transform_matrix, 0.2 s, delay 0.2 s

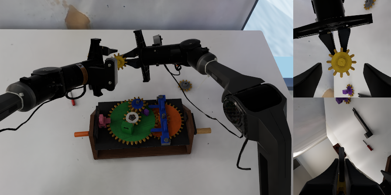R 473 63 159, 20 92 -35, -57 -18 -80, 9. L 431 91 182, 69 -52 -51, -57 5 -82, 72. Camera 2 4 683, 52 -3 -85, -2 -100 2
right matrix: 0.797 -0.570 0.200 0.473 -0.358 -0.180 0.916 0.063 -0.486 -0.802 -0.348 0.159; gripper: 0.009
left matrix: -0.450 -0.567 0.690 0.431 -0.855 0.049 -0.517 0.091 0.259 -0.822 -0.506 0.182; gripper: 0.072

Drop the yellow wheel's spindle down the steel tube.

right matrix: 0.797 -0.569 0.200 0.473 -0.359 -0.180 0.916 0.063 -0.485 -0.802 -0.348 0.159; gripper: 0.000
left matrix: -0.450 -0.564 0.693 0.442 -0.853 0.041 -0.520 0.082 0.265 -0.825 -0.499 0.178; gripper: 0.073
